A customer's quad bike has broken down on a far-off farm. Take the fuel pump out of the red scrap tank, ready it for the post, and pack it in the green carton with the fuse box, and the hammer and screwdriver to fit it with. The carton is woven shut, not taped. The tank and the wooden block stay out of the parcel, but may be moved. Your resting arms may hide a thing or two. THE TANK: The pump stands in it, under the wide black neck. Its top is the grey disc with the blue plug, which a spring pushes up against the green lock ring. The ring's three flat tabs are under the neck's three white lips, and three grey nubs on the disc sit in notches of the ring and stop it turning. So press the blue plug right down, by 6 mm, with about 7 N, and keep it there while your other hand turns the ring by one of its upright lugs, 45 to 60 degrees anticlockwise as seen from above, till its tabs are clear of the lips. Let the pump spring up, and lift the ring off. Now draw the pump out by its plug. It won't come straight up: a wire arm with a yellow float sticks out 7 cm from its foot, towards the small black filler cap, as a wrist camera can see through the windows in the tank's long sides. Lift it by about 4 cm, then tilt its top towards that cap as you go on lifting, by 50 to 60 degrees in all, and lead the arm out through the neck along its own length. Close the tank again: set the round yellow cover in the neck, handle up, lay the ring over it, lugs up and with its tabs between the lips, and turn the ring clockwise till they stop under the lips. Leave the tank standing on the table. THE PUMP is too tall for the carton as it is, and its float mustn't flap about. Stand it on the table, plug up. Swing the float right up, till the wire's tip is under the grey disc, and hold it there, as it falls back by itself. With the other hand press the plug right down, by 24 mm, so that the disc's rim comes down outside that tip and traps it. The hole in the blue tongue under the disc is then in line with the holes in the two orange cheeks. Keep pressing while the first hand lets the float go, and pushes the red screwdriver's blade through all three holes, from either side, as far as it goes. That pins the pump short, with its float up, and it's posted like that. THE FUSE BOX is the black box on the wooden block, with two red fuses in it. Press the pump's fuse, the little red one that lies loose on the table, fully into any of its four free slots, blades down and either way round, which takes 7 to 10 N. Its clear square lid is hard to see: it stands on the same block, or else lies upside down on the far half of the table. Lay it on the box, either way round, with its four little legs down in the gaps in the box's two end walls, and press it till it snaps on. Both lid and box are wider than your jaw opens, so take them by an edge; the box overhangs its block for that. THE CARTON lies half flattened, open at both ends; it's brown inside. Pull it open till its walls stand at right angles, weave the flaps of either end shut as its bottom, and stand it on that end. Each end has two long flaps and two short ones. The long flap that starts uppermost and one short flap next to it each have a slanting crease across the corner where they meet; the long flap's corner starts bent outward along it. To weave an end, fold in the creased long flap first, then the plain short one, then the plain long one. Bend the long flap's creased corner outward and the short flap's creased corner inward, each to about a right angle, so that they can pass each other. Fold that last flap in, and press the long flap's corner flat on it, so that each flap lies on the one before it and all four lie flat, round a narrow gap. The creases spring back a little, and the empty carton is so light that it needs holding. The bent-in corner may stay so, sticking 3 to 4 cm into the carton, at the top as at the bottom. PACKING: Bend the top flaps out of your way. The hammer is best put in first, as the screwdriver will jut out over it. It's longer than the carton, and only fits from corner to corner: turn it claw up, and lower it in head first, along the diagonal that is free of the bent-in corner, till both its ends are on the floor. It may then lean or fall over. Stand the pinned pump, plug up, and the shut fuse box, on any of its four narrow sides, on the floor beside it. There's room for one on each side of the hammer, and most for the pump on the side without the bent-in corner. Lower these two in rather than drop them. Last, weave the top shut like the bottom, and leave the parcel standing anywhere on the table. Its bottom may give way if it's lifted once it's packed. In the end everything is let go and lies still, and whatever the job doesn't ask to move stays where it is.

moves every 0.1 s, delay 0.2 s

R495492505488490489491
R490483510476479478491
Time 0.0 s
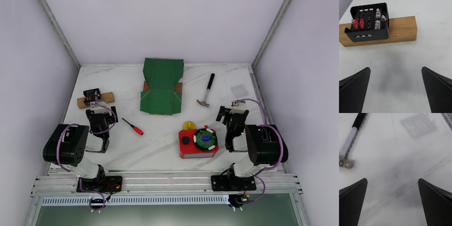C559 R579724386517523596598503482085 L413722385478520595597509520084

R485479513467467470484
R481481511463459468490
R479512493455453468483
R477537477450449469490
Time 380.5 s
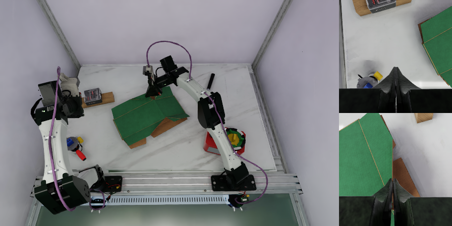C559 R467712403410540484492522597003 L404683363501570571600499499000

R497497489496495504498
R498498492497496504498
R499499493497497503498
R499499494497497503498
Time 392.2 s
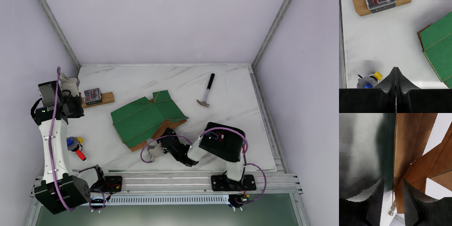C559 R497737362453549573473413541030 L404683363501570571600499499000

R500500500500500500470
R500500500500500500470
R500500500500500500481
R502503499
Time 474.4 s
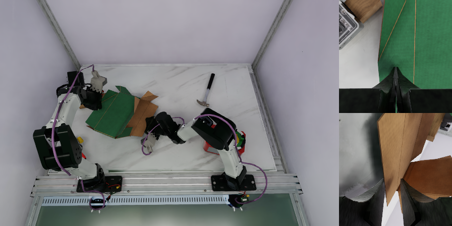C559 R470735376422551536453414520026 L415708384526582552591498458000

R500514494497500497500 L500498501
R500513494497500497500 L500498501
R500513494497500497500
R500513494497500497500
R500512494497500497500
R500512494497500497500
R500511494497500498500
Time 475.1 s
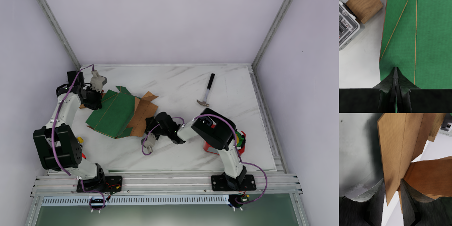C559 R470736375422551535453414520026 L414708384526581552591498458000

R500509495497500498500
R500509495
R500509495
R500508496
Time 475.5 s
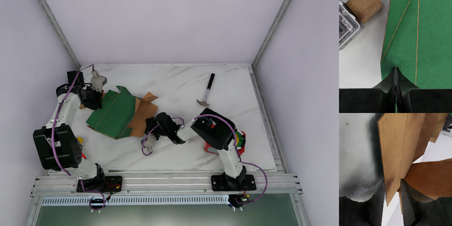C559 R470736375422552535452415520026 L414708384526581552591498458000

R500508495
R500508496
R500508495
R500508496
R500508495
R500508496
R500508496
R500507496498500499495
R500507496498500499495
R500506497498500499491
R500505497499500499494
R500505497499500499490 L500494500
R500504498499500499494 L500488500
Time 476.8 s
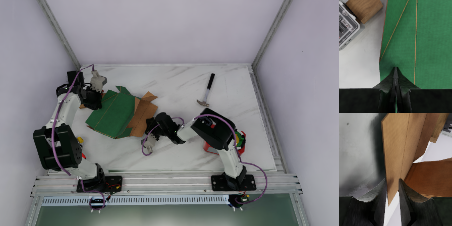C559 R470737375422552535452415520019 L414708384526581552591498458000

R500504498 L500489500
R500504498 L500489499
R500503498 L500491497
R500502499 L500490497
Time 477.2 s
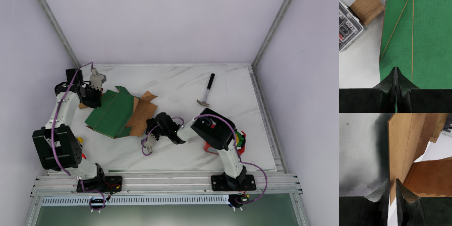C559 R470737375422552535452415520011 L414705385526581553591499458000

R500503499 L500491498
R500502499500500500489 L500493498
R500502499500500500489 L501494497
R500501499500500500493 L500491498
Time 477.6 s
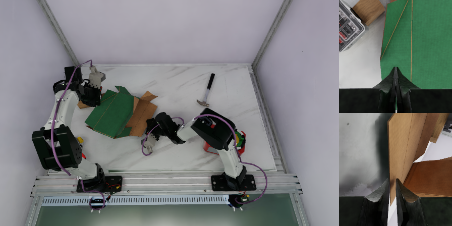C559 R470737375422552535452415521010 L414702385526581553591499458000

R501503499 L500490498
R501503499 L500493498
R501503499 L500497498
R501503498 L500500497
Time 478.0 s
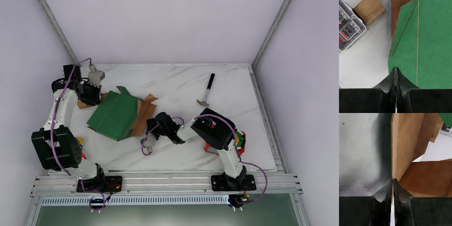C559 R469736375422552535452414520004 L414699385526581553591499458000

R501503499 L500500498
R501503498
R501504498
R501503498
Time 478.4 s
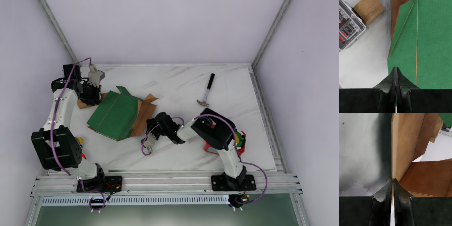C559 R469736375422552535452414520004 L414699384526581552591499458000

R501503498
R501503498
R501503498
R501504499
R501504499
R501503498
R501503498
R501503498
R501504498
R501503499
R501503499
R501503499
R501504498
R501503498
R501503498
R501504498
R501504498
R501504498
R503503498499501499497 L503490490501501499500
R505503498499502499497 L505479480502502499500
R507502498500503499497 L507471473503502498500
R509502498500505499497 L511473465503503497500
R511501497500506500497 L513481460503504496500
R512502497499506500497 L512491462501505495500
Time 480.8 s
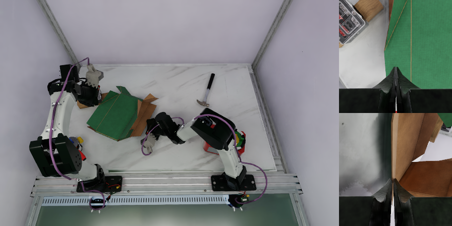C559 R469736375422551535453414520004 L415692379525580555591500458000

R515502497499507499497 L513506458500506495500
R516501497499507499497 L514517456498506495500
R517501497499507499497 L515523457498506495500
R519501497499508499497 L515526459499506495500
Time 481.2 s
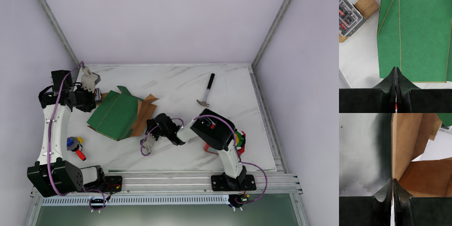C559 R469736375422550538454414521004 L418685368527575560590503456000

R520500497499508498497 L514529462501506495500
R519500498499508498498 L513531468500506495500
R517500498499507498498 L512535472500506495500
R514501499499505498498 L512538476501506495500
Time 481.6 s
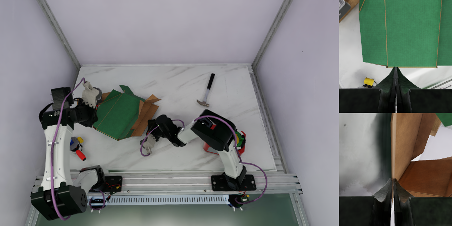C559 R471735374424550541455413523003 L421690354530573561589502454000

R513501499499504498498 L510538480500506495500
R513501499499504498498 L509538485501505496500
R513501499499504498498 L508534490502505497500
R513501498499504498498 L507529494502505497500
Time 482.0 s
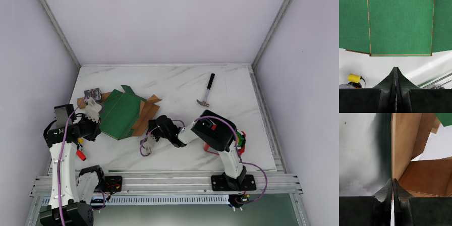C559 R472735374425550542456413524003 L423699345533572561588501452000

R513501498499504498498 L506528498501504497500
R513501498499504498498 L504524502502504497500
R513501499499504498498 L505526502501504497500
R513501498499504498498 L504522502500503497500
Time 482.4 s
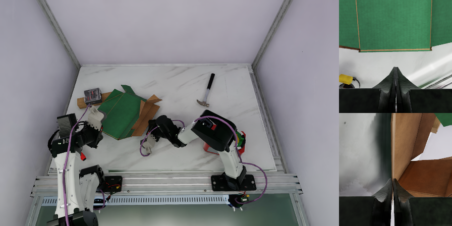C559 R472735374425550543456413524003 L424706341534570562587502451000

R511501499499503498498 L504518503501503497500
R509502499 L504516504501503497500
R508502498 L504517503500503497500
R508502498 L504517503500503497500
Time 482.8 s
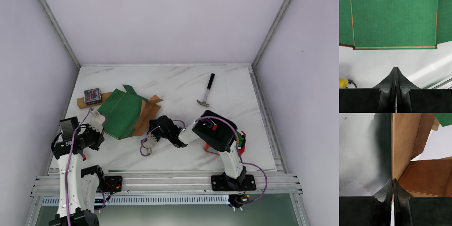C559 R473735374426550544456414524003 L424711341534570562587502450000

R508502498 L504517503500503498500
R508502498 L504518502500503497500
R508502498 L504514502500503498500
R507503499 L504511502500503498500
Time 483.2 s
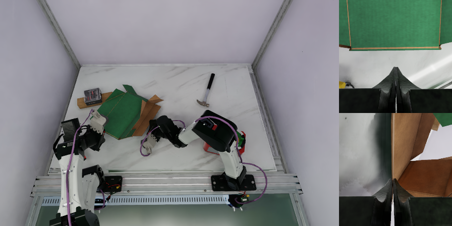C559 R473735374426550544456414524003 L424714341535570563587502450000

R505503499 L504509502500502498500
R503503499 L504509502500502497500
R502503499 L504510501499502497500
R502503499 L504510500498502497500
